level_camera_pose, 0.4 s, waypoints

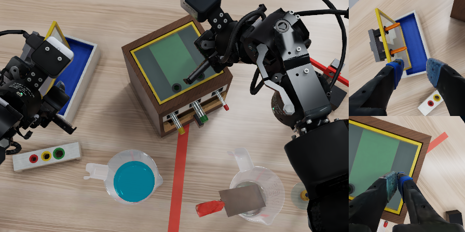R 42 631 312, -41 82 39, 69 0 72, 0. L -200 638 253, 11 79 61, 76 33 -56, 28. Camera 818, 0 96 29, 100 0 0
R510658328459582539569500572000 L450659313511579561576533444028

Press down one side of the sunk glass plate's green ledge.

R510658328460583540570500572000 L463658309514567573545561435028
